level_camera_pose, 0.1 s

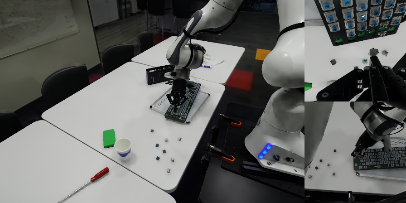R 114 603 712, -17 79 -59, 86 -17 -48, 2. Camera 689, -1 60 80, 100 2 0
R529651428483579441586483452002

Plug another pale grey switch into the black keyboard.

R530651429476572435589490456000
